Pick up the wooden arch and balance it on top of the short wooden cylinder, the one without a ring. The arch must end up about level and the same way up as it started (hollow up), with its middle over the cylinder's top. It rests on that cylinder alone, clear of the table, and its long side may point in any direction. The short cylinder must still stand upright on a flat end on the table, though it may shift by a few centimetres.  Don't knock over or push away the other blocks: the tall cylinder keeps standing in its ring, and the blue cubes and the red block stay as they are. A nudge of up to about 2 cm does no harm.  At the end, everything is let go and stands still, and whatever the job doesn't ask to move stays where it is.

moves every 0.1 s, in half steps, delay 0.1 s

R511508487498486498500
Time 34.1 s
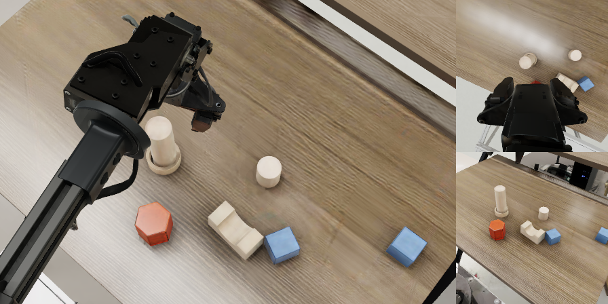C567 R488633320489597520405484528052

R520516472496472496500
R523528468494468497500
R521536468492468497500
R520542470492466497500
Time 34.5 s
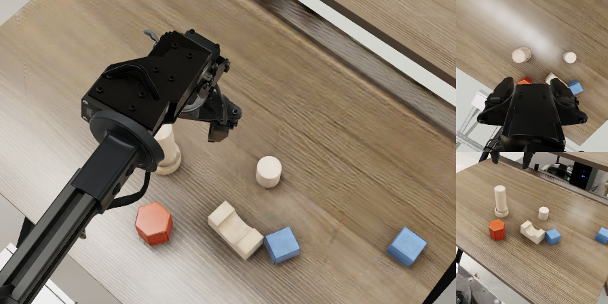C567 R492637316489598514401489505052

R518544472494466497500
R518546474494468497500
R516548475494466495500
R514548477492466497500
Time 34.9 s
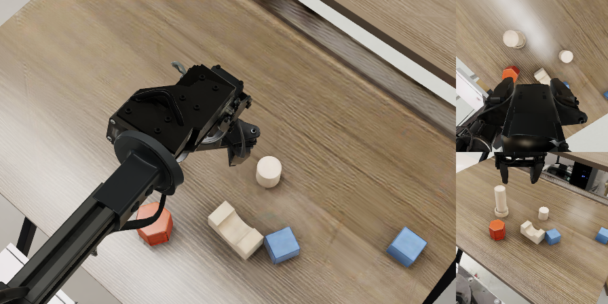C567 R497645311492599509402494480052

R514550477492468497500
R512550477494468497500
R510550477492466497500
R510550479492466497500
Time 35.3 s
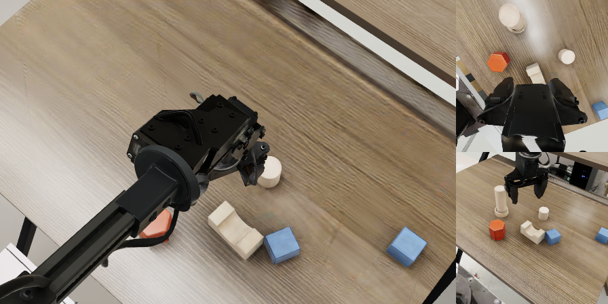C567 R500654308495600503410497456052

R510550479492468497500
R505534484494482498500
R501530488496484500500
R501530490496478498500
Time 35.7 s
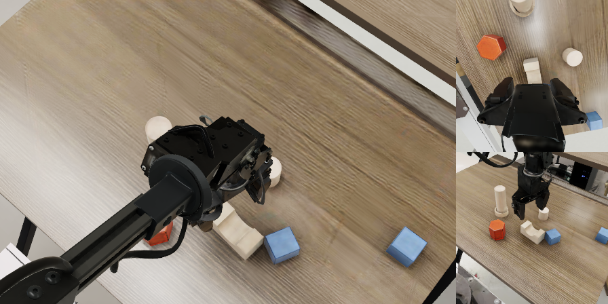C567 R502660306498600499418498442052

R501532486494482498500
R501524490496486500500
R499520492498492500500
R497520492498494500500
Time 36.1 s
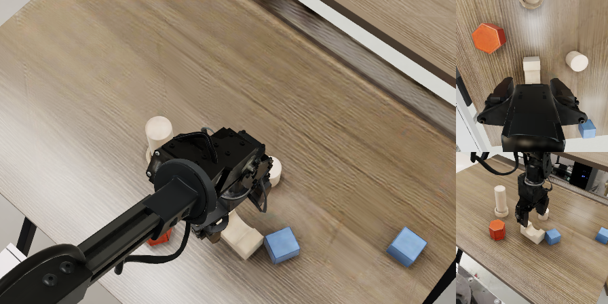C567 R503665305501600497426499433052

R497518492498494502500
R498518494498494502500
R498518494498494500500
R495518492
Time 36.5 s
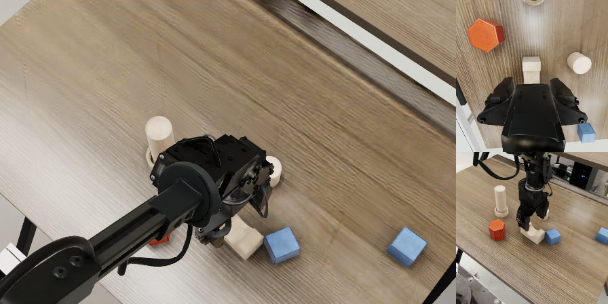C567 R504668305501600497428499430052

R495512492
R496506494
R496504496
R496504496
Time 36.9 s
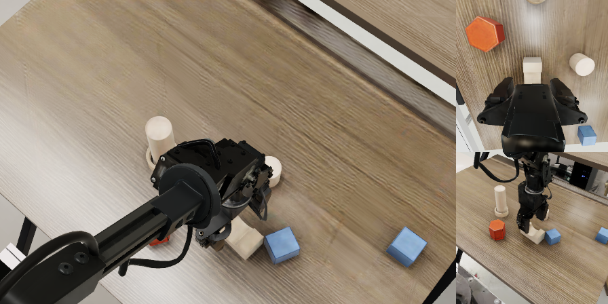C567 R503669304501600496429499430052

R496504494
R496504494
R498504496
hold
hold
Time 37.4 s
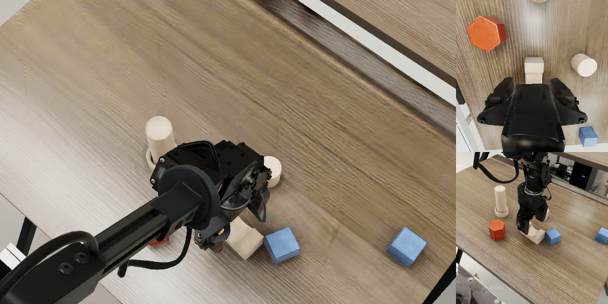C567 R503669304501600496429498430052

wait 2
R502512500
R504522500
R502522498
R502518498
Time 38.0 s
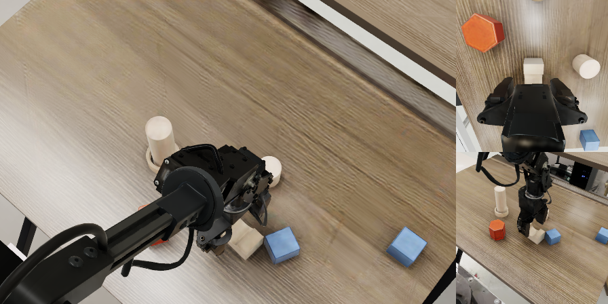C567 R504673304501600496429498430052

R500516500
R500516500
R500516500
R500510498
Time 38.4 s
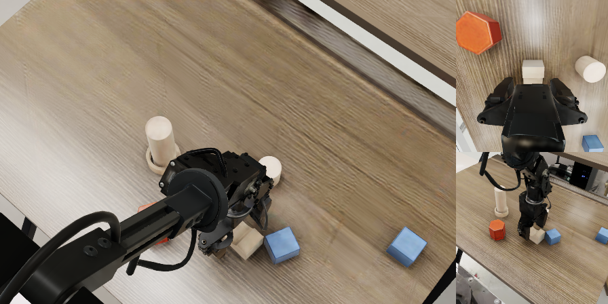C567 R504676304501600496429498429052

R500508498
R500512498
R498510498
R500504498498500500460
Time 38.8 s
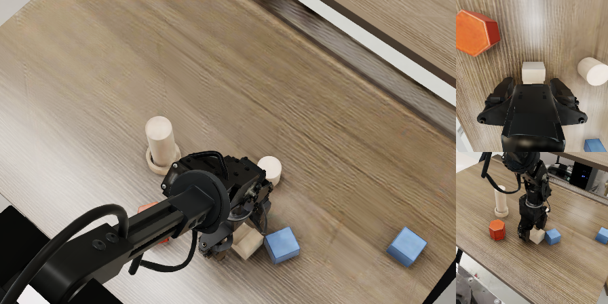C567 R504678304501600496429498430052

R500500500500500500460
R500500500500500500463
R500500500500500500473
R500500500500500500472
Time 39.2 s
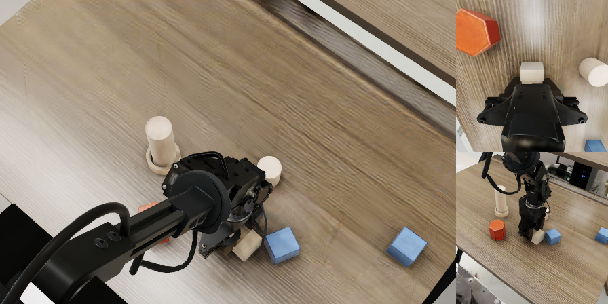C567 R504678304501600496429498429028

R500500500500500500472
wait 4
R498476504
R499454508
R497432532
R496418554
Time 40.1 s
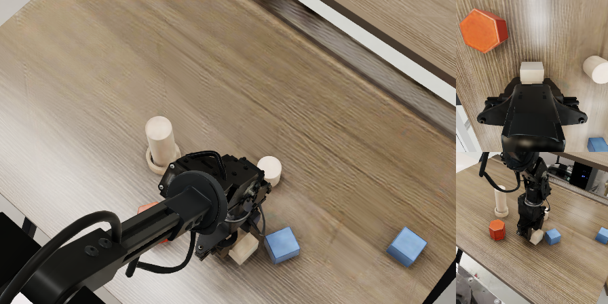C567 R503673303498600492429493430028

R508432570
R520454571
R523464564
R528490546
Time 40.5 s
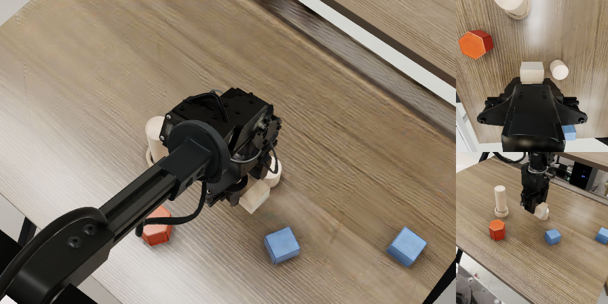C567 R506662315501600495430497429028

R535502533
R534508521
R527504516
R523502514
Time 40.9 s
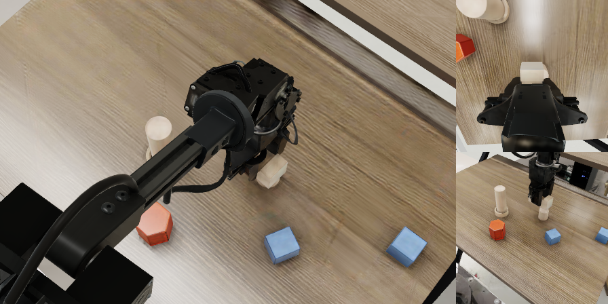C567 R512663321501600495430497429028

R513500511
R509502507
R508506505
R510506505
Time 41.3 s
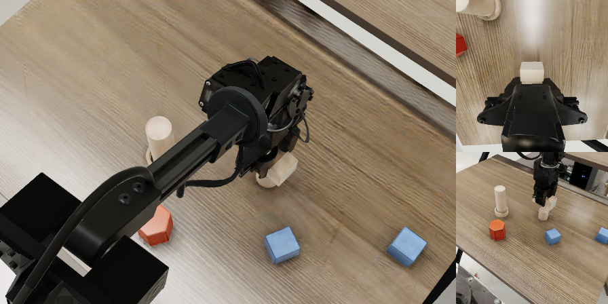C567 R513665321500600494430496429028

R508508505
R511508507
R509506507
R509502507
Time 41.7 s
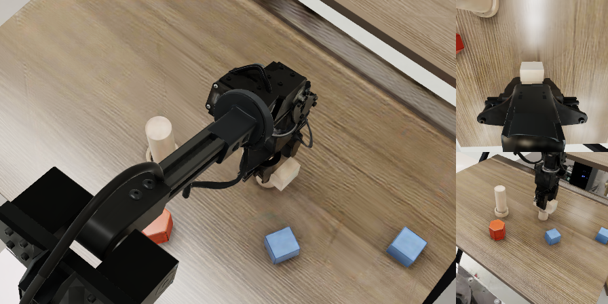C567 R514667321500600493429495429028

R505496508
R504494506
R505494508
R505494508
R505494508
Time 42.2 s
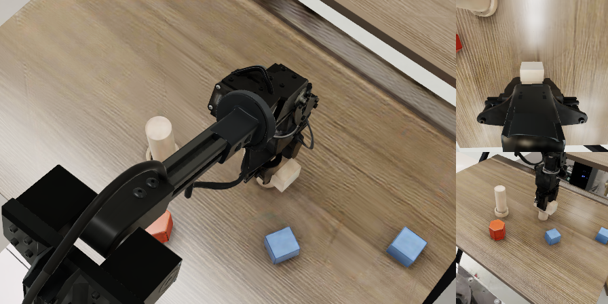C567 R515668321500600493429495429028

R502496504
R502498504
hold
hold
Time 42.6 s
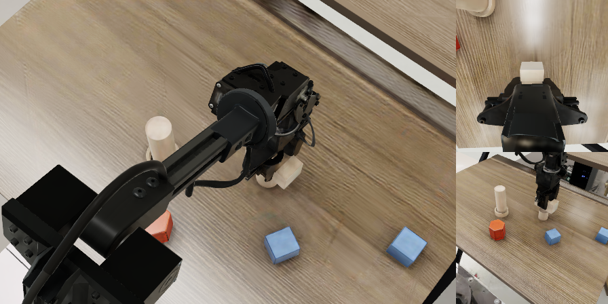C567 R515667322501600494430496429028

hold
hold
R494506500
R488510499
R488512499
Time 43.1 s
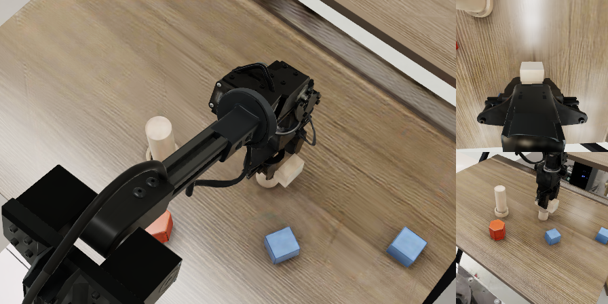C567 R515667323502600496430498429028

R488514497
R488516495
R488516495
R490518495
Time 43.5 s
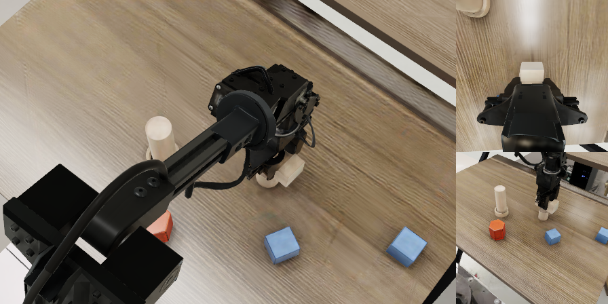C567 R515669323502600496430499429028

R488516495
R488512495
R490508497
R492506497
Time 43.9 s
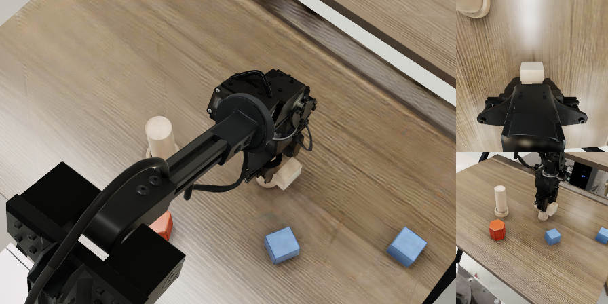C567 R515670322502600496430499429028

R490506497
R492506497
R492506497
R492504497
R494504497
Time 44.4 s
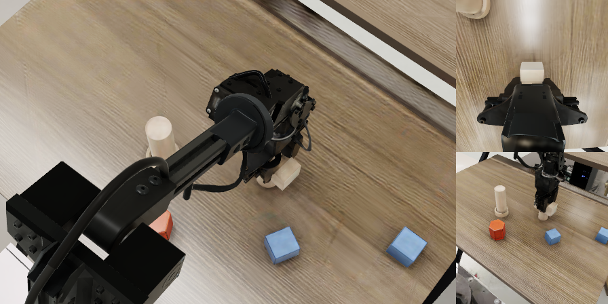C567 R515670322502600496429499429028

R496504496
R498504498
R496502498
R496502498
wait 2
R498502498498500502518
R498502498498500500518
R500500500500500500515
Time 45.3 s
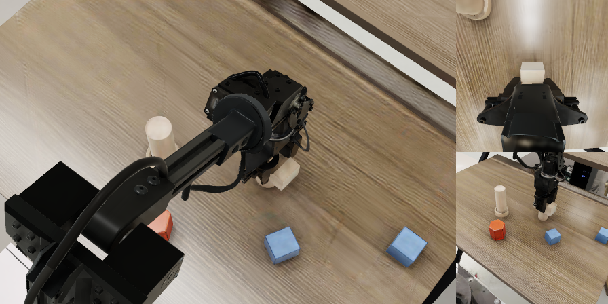C567 R513672322501600494430497429043

R506494503
R508494501
R506494503
R506496502
R504464504500500500506
R504432504500500500506
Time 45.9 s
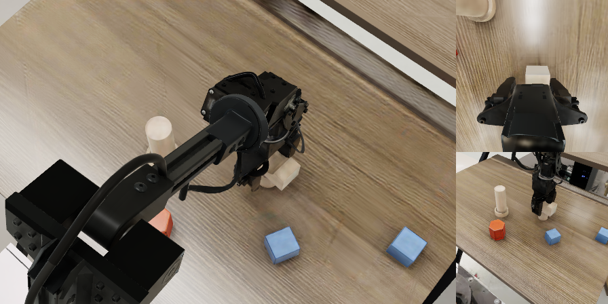C567 R512671321499600492430494429048

R509414509
R507412511
R505446508
R502480506
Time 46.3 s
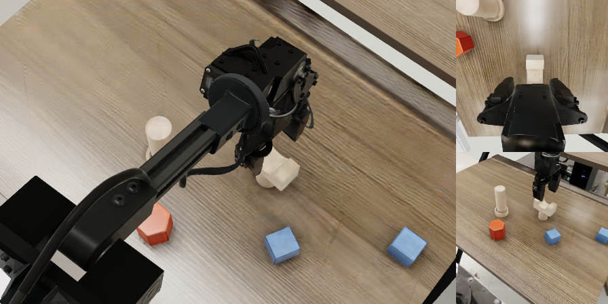C567 R514656323501600494429496429050

R502496502
R502496502
hold
hold
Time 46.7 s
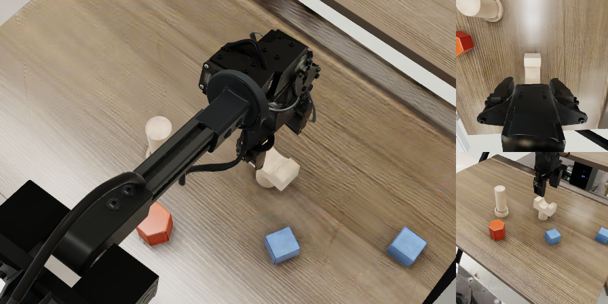C567 R514656323501600494429496429050

hold
hold
hold
hold
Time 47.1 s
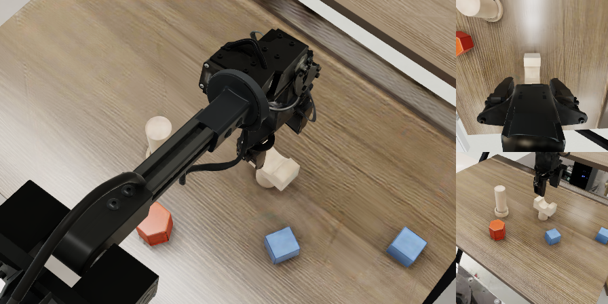C567 R514656323501600494429496429050

hold
hold
hold
hold
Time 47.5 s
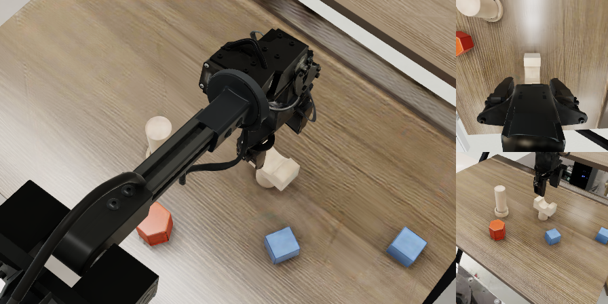C567 R514655323501600494429496429050

hold
hold
hold
hold
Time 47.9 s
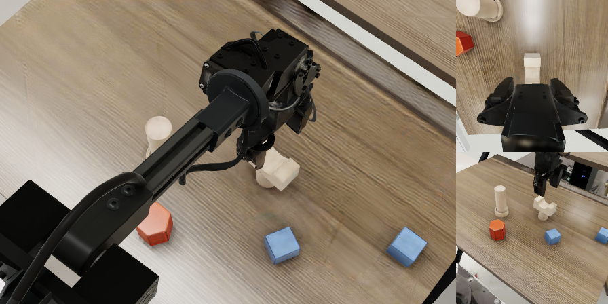C567 R514655323501600494429496429050

done
